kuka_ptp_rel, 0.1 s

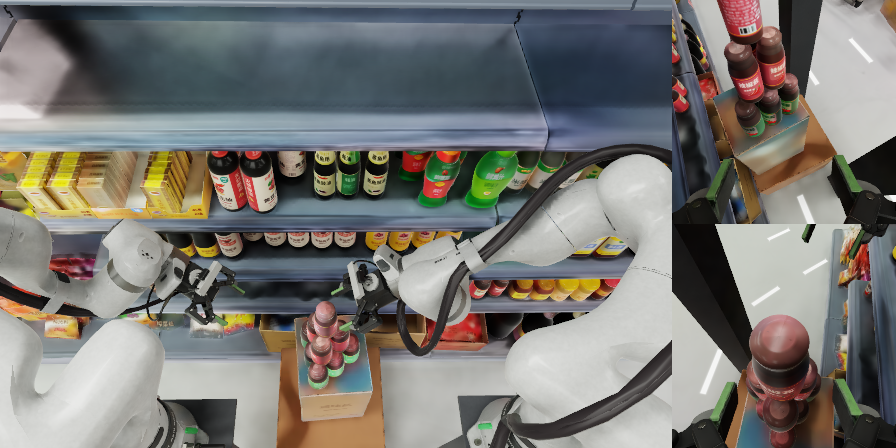R joints -38 71 46 -148 -16 188 -95, 289 -5 -52, -17 75 -63, 98 21 0, 80. L joints 64 59 -40 -141 9 150 133, 315 257 -94, -29 -70 -65, -92 38 0, 80. Camera -119 24 1025, 52 -2 -85, -1 -100 2

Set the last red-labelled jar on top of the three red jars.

R: PTP_REL {A1 -1.33, A2 -0.56, A3 0.17, A4 -0.76, A5 -0.36, A6 -0.30, A7 -0.02}
R: GRIP(79.6)
L: GRIP(80.3)
